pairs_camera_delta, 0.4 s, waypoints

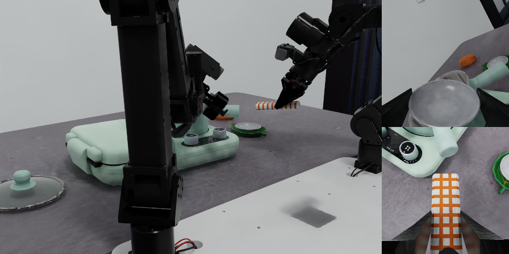R 220 -58 1022, -51 75 42, 35 -26 90, 33. L 10 -94 952, 12 -25 96, 81 58 5, 78. Camera 361, 0 -96 -27

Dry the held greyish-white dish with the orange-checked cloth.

R: position x=+18 y=+44 z=+39 rotation rx=+2.2 ry=+9.3 rz=+7.1 grip=-13 | L: position x=+0 y=+0 z=+0 rotation rx=-2.6 ry=+6.4 rz=-23.2 grip=-12
